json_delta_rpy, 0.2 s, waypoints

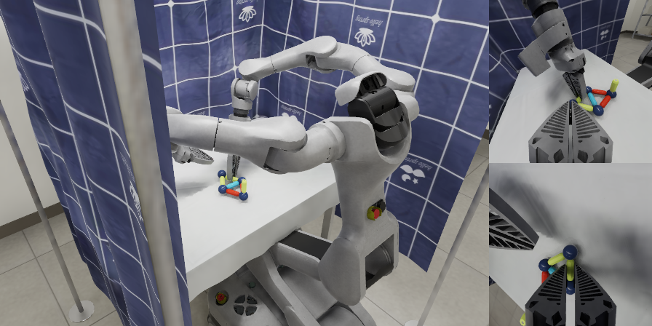R 460 47 28, -12 28 -95, 41 -86 -31, 17. L 507 112 104, -14 -76 -63, -94 31 -17, 2. Camera -465 763 889, 63 -53 -56, -65 -76 0

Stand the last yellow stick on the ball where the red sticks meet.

{"right": {"position": {"x": 0.5, "y": -0.2, "z": -1.0}, "rotation": {"roll": -0.4, "pitch": 0.9, "yaw": 0.0}, "grip": 0.26}, "left": {"position": {"x": 0.0, "y": 3.8, "z": 3.0}, "grip": 0.25}}
